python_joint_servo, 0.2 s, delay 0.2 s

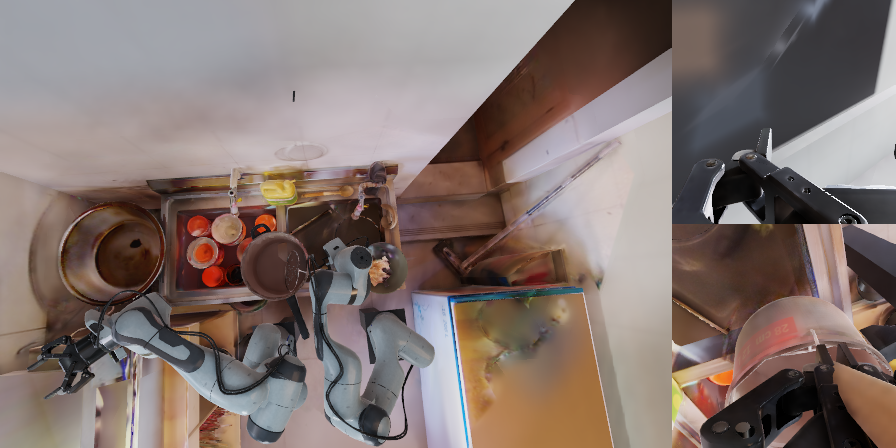R joints -39 -64 49 -143 59 85 -82, 298 -19 321, -4 29 -96, -94 33 14, 11. L joints 66 -36 -7 -139 111 113 -110, 78 767 674, -52 81 29, -83 -56 7, 87. Camera 267 -11 1568, 16 -5 -99, -11 -99 3
right.servo_j([-0.681, -1.121, 0.857, -2.493, 1.032, 1.475, -1.433])
right.gripper.move(0.011)
left.servo_j([1.156, -0.621, -0.121, -2.426, 1.946, 1.970, -1.923])
left.gripper.move(0.087)

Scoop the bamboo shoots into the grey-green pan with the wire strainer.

right.servo_j([-0.677, -1.126, 0.876, -2.509, 1.068, 1.522, -1.447])
right.gripper.move(0.033)
left.gripper.move(0.088)
